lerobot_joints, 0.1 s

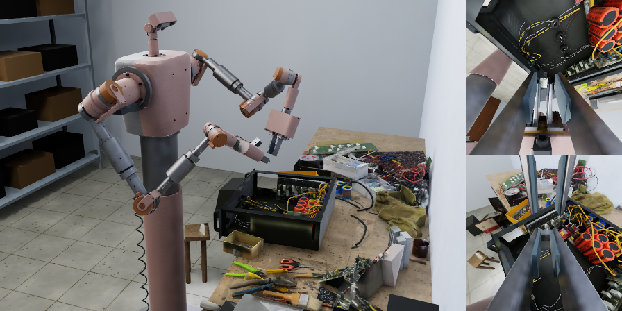R joints 127 -85 -114 -104 41 80 -13, 471 -27 238, 50 67 -56, 80 -60 0, 11. L joints -149 -105 134 -66 -56 107 -117, 495 4 261, -22 -31 -93, 81 -58 0, 21. Camera 941 -1678 879, -32 88 -34, 94 34 0
{"right_j1.pos": 126.8, "right_j2.pos": -84.9, "right_j3.pos": -113.8, "right_j4.pos": -104.3, "right_j5.pos": 40.6, "right_j6.pos": 80.1, "right_j7.pos": -13.2, "right_grip.pos": 14, "left_j1.pos": -149.0, "left_j2.pos": -105.4, "left_j3.pos": 134.5, "left_j4.pos": -65.8, "left_j5.pos": -56.1, "left_j6.pos": 107.5, "left_j7.pos": -116.6, "left_grip.pos": 27}

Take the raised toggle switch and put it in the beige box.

{"right_j1.pos": 127.1, "right_j2.pos": -83.8, "right_j3.pos": -113.2, "right_j4.pos": -103.7, "right_j5.pos": 41.9, "right_j6.pos": 81.7, "right_j7.pos": -14.3, "right_grip.pos": 9, "left_j1.pos": -148.9, "left_j2.pos": -105.5, "left_j3.pos": 134.7, "left_j4.pos": -65.6, "left_j5.pos": -56.0, "left_j6.pos": 107.4, "left_j7.pos": -116.6, "left_grip.pos": 26}
